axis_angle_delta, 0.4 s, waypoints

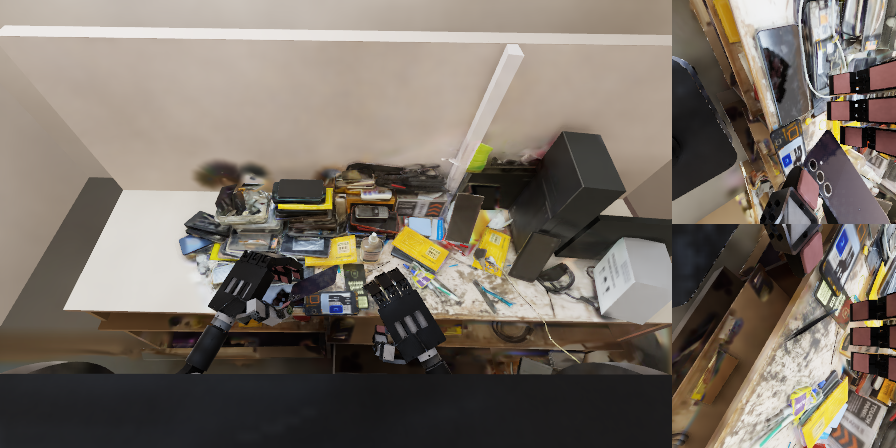R 391 -127 55, 26 87 -42, 95 -31 -7, 85, tips -30 90 162, -1 179 202, -3 202 176, -3 221 147. L 428 122 116, 11 -99 -2, -88 -10 47, 62, tips -29 -96 158, -10 -173 181, -28 -182 148, -28 -199 119. Base. Camera 114 1 926, 55 0 -83, 0 -100 0

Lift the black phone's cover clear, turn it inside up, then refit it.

right position: 0.0 0.0 0.0; gripper: 8.4; thumb: -0.1 0.0 0.0; index: 0.0 0.0 0.0; ring: 0.1 0.1 0.0
left position: 0.0 -1.6 -3.6; rotation: 0.88 -0.47 0.00 23.4; gripper: 6.1; thumb: 0.0 0.0 0.0; index: 0.1 -0.1 0.1; middle: 0.0 0.0 0.0; ring: 0.0 0.0 0.0
base: 0.0 0.0 0.0
